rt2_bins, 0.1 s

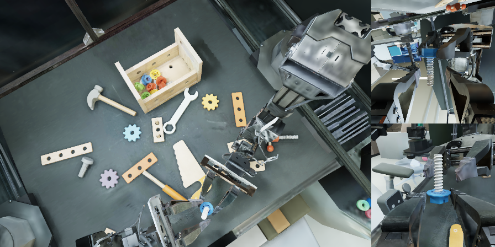R -202 -12 85, -41 91 2, 91 41 -1, 33. L -202 3 117, -22 -97 8, 96 -20 18, 40. Camera -120 -7 713, 20 -12 -97, -55 -84 -1

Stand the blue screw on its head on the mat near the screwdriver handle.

0 128 128 128 128 128 128 191 128 128 128 128 128 128 88
